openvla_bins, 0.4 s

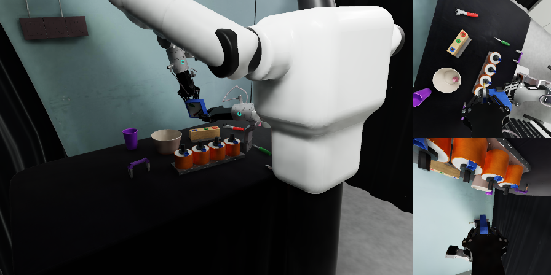R -12 -83 1022, -78 -2 62, -54 53 -66, 21. L -49 -119 1058, 28 85 45, 80 6 -60, 10. Camera 525, -1 -92 -39

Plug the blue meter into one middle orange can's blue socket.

128 128 128 127 128 127 0 128 128 128 128 128 127 93
